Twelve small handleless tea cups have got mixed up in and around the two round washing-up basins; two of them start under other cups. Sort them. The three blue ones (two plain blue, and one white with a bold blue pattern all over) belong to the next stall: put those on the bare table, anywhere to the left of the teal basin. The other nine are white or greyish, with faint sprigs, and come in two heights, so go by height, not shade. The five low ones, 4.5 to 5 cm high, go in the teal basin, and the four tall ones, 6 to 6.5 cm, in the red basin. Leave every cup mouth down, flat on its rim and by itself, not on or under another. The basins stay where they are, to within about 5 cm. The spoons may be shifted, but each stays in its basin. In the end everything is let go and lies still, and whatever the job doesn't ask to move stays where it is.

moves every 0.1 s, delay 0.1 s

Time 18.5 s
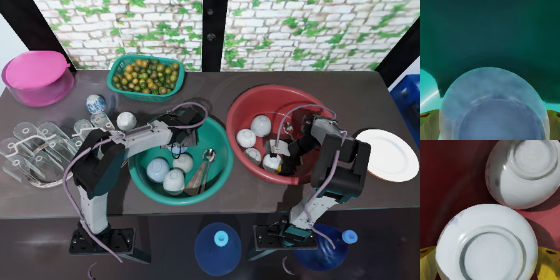C559 R561705351452587495495503600075 L470706374489588546599504516083

R470413510511500500490 L494394512510498490490
R458417510510506498490 L476397513509492489490
R451423510509512496490 L460405514507486489490
R438435510505525496490 L444425517504481491490
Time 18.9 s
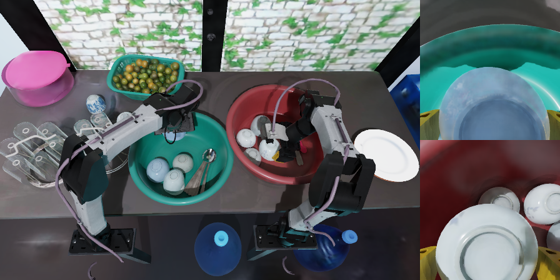C559 R548681354455589503493493600075 L464679376490588546598500521083

R431443512503536497490 L438442519502479493490
R425462514498551498490 L432451517501476494490
R423477516494563499490 L430456517501474494490
R424491515493572503490 L424466518503472497490
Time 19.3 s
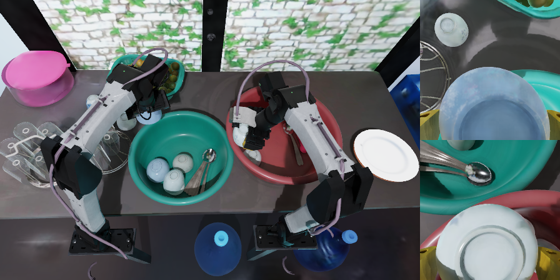C559 R522669358463591517522491597075 L441663381482590540589498545083

R423500519495578506490 L419471519505471500490
R422508520499578510490 L417476517507470502490
R420512522503578513490 L416479516509470504490
R421516523506570516490 L415484515510470506490
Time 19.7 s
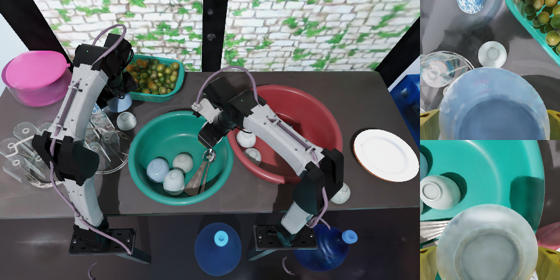C559 R495675362476592531573496568075 L415658388470589535571496571083

R426518525508562517490 L414487516511471507490
R440531521508544511490 L413492515511472508490
R451543517507528505490 L413495514511473509490
R463540514507515502490 L414502511510475509490
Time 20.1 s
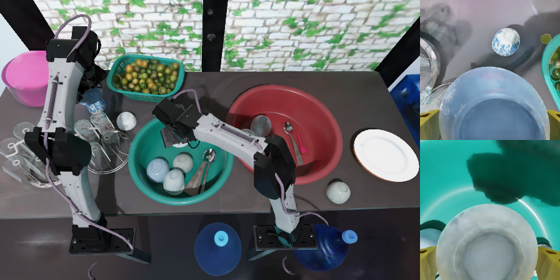C559 R472693367487590542596500529075 L388659395455584531547493588083

R469531513507507503490 L415506510509476509490
R482519513506504503490 L422518509505482504490
R492515514505504503490 L428529511503487501490
R499507511504503501490 L444531509503490498490
